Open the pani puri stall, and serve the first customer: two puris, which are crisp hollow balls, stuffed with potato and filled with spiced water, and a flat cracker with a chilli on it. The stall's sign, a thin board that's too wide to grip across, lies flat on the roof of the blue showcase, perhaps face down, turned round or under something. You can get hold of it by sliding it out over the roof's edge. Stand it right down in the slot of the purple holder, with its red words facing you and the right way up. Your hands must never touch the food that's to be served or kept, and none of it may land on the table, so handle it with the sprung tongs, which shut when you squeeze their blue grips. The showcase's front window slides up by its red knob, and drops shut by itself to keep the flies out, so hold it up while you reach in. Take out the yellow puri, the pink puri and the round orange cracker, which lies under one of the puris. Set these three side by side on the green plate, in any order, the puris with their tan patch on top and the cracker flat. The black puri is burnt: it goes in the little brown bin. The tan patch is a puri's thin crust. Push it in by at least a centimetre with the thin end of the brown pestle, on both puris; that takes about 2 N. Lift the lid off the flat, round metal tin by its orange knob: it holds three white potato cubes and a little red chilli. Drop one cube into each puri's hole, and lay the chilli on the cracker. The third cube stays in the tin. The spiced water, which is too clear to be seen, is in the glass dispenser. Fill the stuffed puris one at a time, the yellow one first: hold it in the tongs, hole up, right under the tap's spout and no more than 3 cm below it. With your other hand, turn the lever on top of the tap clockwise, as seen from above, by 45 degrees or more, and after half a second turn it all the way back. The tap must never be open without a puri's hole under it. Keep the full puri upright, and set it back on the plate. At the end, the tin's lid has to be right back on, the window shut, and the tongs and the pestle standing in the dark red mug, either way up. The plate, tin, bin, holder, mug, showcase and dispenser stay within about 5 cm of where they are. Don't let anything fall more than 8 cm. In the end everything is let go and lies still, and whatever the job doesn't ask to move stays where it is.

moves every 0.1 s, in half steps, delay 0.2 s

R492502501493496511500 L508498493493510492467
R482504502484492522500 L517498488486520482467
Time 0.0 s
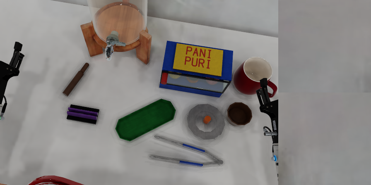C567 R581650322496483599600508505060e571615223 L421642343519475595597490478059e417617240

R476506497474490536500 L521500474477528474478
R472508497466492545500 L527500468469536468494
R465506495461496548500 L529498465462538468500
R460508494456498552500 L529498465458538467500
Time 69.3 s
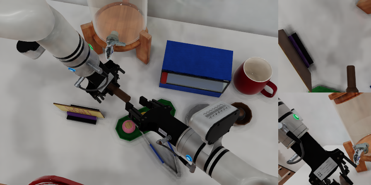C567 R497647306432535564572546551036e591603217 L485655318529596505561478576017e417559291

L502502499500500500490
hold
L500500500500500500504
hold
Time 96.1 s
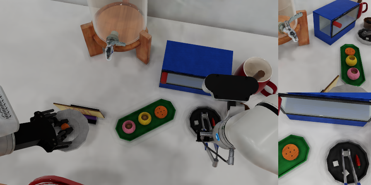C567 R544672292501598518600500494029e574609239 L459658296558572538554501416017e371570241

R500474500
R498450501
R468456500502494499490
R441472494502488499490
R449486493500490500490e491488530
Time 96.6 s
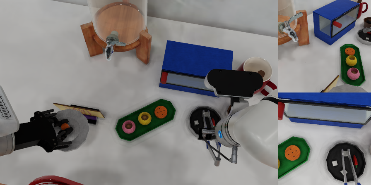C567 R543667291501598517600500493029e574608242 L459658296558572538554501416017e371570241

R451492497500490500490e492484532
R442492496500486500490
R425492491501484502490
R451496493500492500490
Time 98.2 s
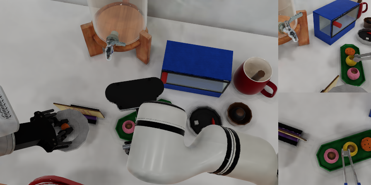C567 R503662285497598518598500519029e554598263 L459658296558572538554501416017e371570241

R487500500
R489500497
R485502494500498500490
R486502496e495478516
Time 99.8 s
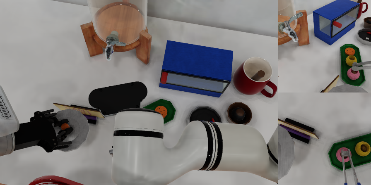C567 R497664284496598517597500522029e551592268 L459658296558572538554501416017e371570241

R500508500e503486510
hold
R501500502500500500514
hold
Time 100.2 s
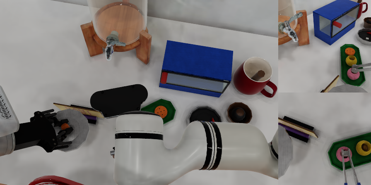C567 R497666284496598518598500522029e552591269 L459658296558572538554501416017e371570241

R498500501500500500496
R500500500500500500489
R500500500498500501492
hold
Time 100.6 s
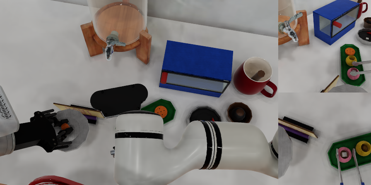C567 R497666284496598518598500522035e552591269 L459658296558572538554501416017e371570241

hold
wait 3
R504482501
R508466499
R537476503502504499500
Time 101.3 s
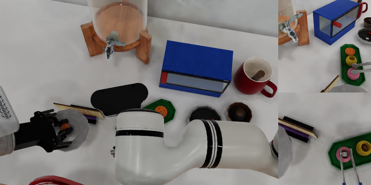C567 R497665284496599517598500522032e553591269 L459658296558572538554501416017e371570241

R563492505502506499500
R552502504
R552506504499506498500
R562510503500506500500
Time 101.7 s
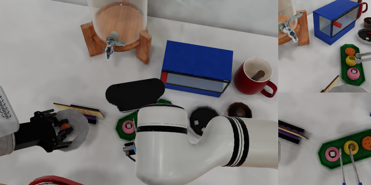C567 R505661284496598517598501519032e559589269 L459658296558572538554501416017e371570241

R569510505499508498500
R569510505499508498500
R571510504500508500500
R566510504500508500500
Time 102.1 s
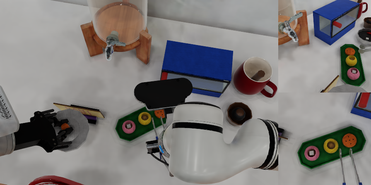C567 R516663285497598517599500515032e570589265 L459658296558572538554501416017e371570241

R561510505500508500500
R552508506500506500500
R547506504
R536504501500504500500
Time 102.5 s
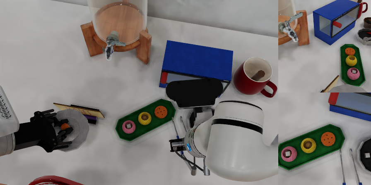C567 R529665286498599517599500510032e581589259 L459658296558572538554501416017e371570241

R525504500
R519502500
R517502501500502500500
R515502501
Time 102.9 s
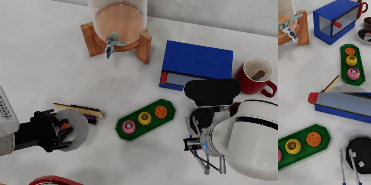C567 R536666287499599517600500508032e586588256 L459658296558572538554501416017e371570241

R515502501
R515502501500502500500
R515502501
R511502501
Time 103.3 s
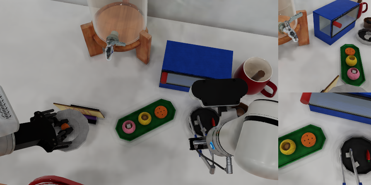C567 R539667287499599517600500507032e588587254 L459658296558572538554501416017e371570241

R506500500
hold
hold
hold
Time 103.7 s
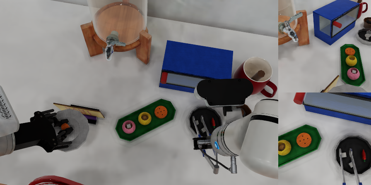C567 R541667287499599517600500506032e590587253 L459658296558572538554501416017e371570241

R497514499
R497526499
R499530498
R499526498
R499514498
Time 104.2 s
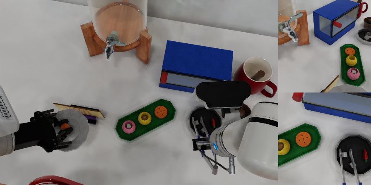C567 R540670287499599517600500506032e589588252 L459658296558572538554501416017e371570241

R497506499
R498502501500502500488
R498502501500502500488
R500500500500500500491
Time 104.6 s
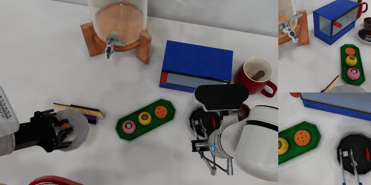C567 R540672287499599517600500505031e589589251 L459658296558572538554501416017e371570241

R500500500500500500492
R500500500500500500492
R498476501
R498452501
R470454504
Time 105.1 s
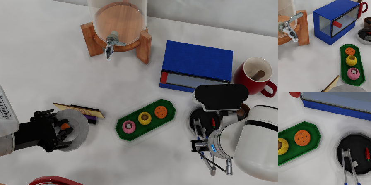C567 R540672287499599517600500505029e588589252 L459658296558572538554501416017e371570241

R444468503
R448482500
R448492502
R438498503
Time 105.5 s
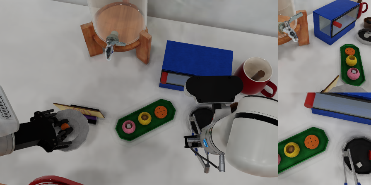C567 R534664287499599517600500505029e584587258 L459658296558572538554501416017e371570241

R420498505
R453500503e453516517
R456500502e456514512
R453500503
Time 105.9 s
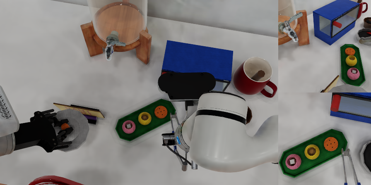C567 R522663288499599517600500505029e574589264 L459658296558572538554501416017e371570241

R442496504
R455496504
R468498504
R475498502
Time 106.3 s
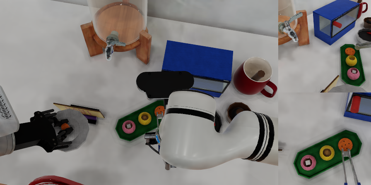C567 R513663289499599517600500505029e565591266 L459658296558572538554501416017e371570241

R478498503
R480498502
R482498502
R484498501
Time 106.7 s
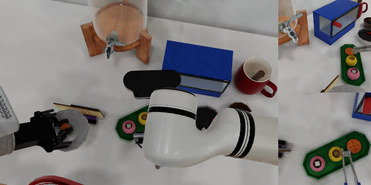C567 R509663289499599517600500505029e560591268 L459658296558572538554501416017e371570241

R484498501
R484498503
R490500501
R496500501
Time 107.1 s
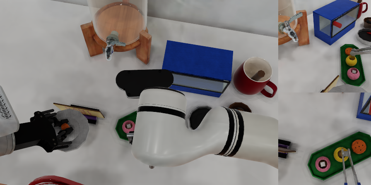C567 R506663289499599517600500505029e558590269 L459658296558572538554501416017e371570241

Re500490506
Re500490506
hold
hold
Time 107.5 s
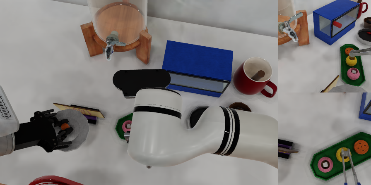C567 R504663290499599517600500505029e557590269 L459658296558572538554501416017e371570241

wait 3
R500504500
R499510498
R500514500
R497514499
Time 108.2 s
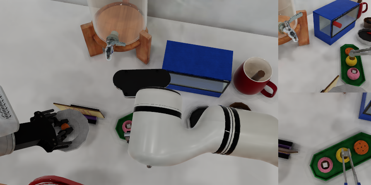C567 R505664290499599517600500505029e557589269 L459658296558572538554501416017e371570241

R499508498
R499504498
R500502500500500500514
hold
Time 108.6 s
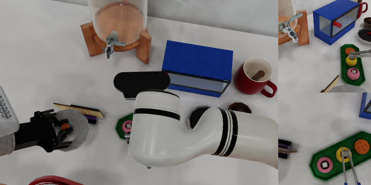C567 R505665290499599517600500505029e557590269 L459658296558572538554501416017e371570241

R499500498500500500496
R497500499500500500489
R497500499500500500492
hold
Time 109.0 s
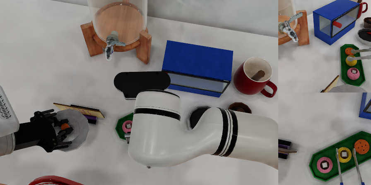C567 R505666290499599517600500505036e557590269 L459658296558572538554501416017e371570241

hold
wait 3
R506482500
R513466500
R538474500500502500500
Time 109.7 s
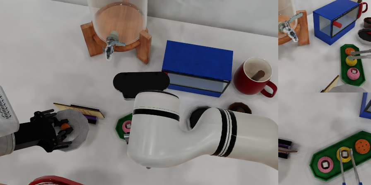C567 R505665289499599517600500505033e558590269 L459658296558572538554501416017e371570241

R562492497e560490491
R558502496499504498500
R558506496500504500500
R564508496501504502500
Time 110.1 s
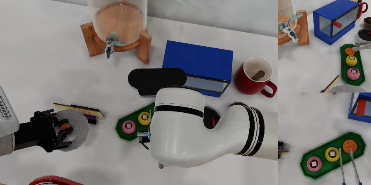C567 R512661289500599517600500504033e564588268 L459658296558572538554501416017e371570241

R573510497500506500500
R573510497500506500500
R574510495500506500500
R574510495499506498500
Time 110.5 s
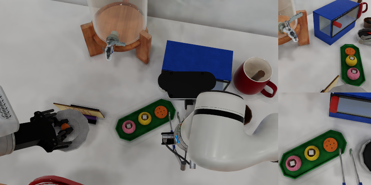C567 R525663288499599517600500501033e576588263 L459658296558572538554501416017e371570241

R566508497
R558506498500504500500
R547506497
R539504496500504500500
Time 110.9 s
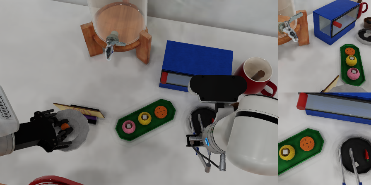C567 R538665288501599517600499499033e586586256 L459658296558572538554501416017e371570241

R528502497
R522502497
R518502498e512504479
R516500499499502503500e511504482
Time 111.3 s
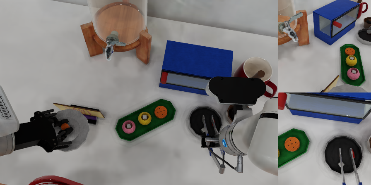C567 R546666287501599517600499497033e592585251 L459658296558572538554501416017e371570241

R516502497
R516502497
R515502499
R513500500
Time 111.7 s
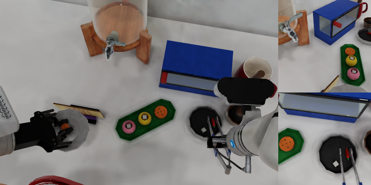C567 R549667287501599516600500497033e594585248 L459658296558572538554501416017e371570241

R506500500
hold
hold
hold
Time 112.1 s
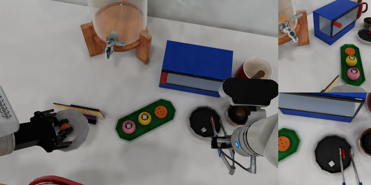C567 R551667287501599516600500496033e595585247 L459658296558572538554501416017e371570241

R500512500
R500526500
R499530498
R497524499
R497514499
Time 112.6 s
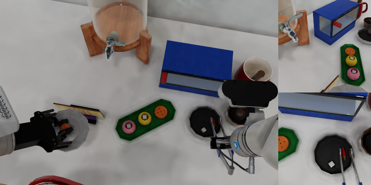C567 R551670287501599516600500496033e595586246 L459658296558572538554501416017e371570241

R499506498
R500502500500502500487
R500500500500502500487
R500500500500500500491
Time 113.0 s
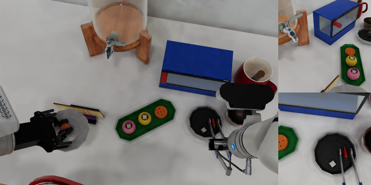C567 R550672287500599516600500496031e594588245 L459658296558572538554501416017e371570241

R500500500500500500492
R500500500500500500492
R500500500500500500492
R498476501
R498450501
R470458512
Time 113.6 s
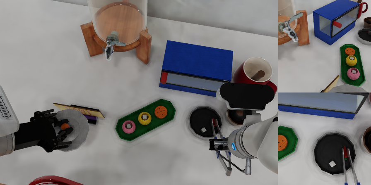C567 R550672287501599516600500495028e594587246 L459658296558572538554501416017e371570241

R445480518
R447494513
R447500511
R442504515
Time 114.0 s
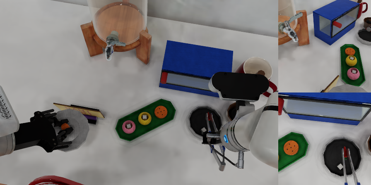C567 R544665289500599517600500495028e590586252 L459658296558572538554501416017e371570241

R424504518
R451502512e455518523
R451504510e456518519
R448508508
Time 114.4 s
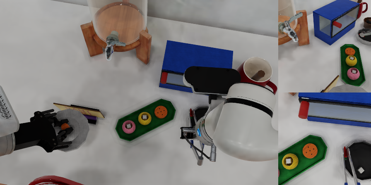C567 R533666292501599516600500495028e581589259 L459658296558572538554501416017e371570241

R442508508
R456506506
R470504505
R476504504
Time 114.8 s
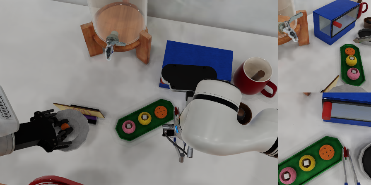C567 R523667293500599516600500495028e572591263 L459658296558572538554501416017e371570241

R478504503
R480502502
R482502504
R484502503
